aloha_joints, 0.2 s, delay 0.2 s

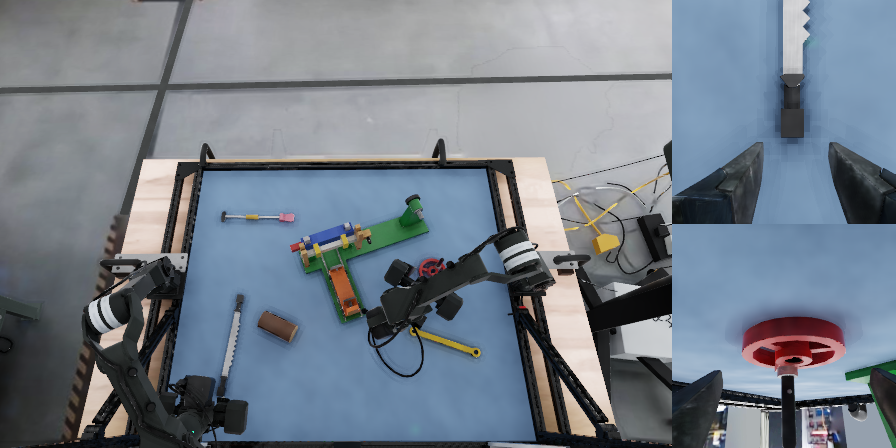R joints 17 123 75 -81 26 -29, 3 -217 42, 58 -40 -71, 57 82 0, 79. L joints -65 123 91 -77 -10 -151, -281 295 53, 38 -4 -93, -10 -99 0, 34. Camera -301 10 1031, 42 1 -91, 0 -100 -1
[-1.132, 2.153, 1.582, -1.347, -0.182, -2.628, 0.43, 0.298, 2.151, 1.309, -1.408, 0.451, -0.502, 0.99]

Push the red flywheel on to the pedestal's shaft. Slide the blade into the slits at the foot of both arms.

[-1.126, 2.150, 1.519, -1.286, -0.184, -2.623, 0.37, 0.284, 2.139, 1.242, -1.341, 0.470, -0.529, 1.00]
